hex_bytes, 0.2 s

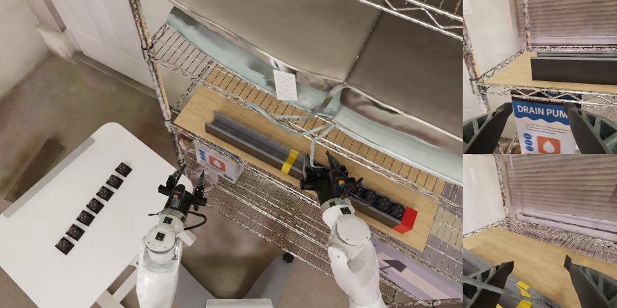R 260 873 395, -11 26 96, 99 6 9, 60. L -104 983 396, 28 25 93, 96 3 -29, 61. Camera 1206, 1 90 43, 100 -2 0

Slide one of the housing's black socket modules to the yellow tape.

7F67F87EB7C677D8196358A38AB8E379A7818025E7
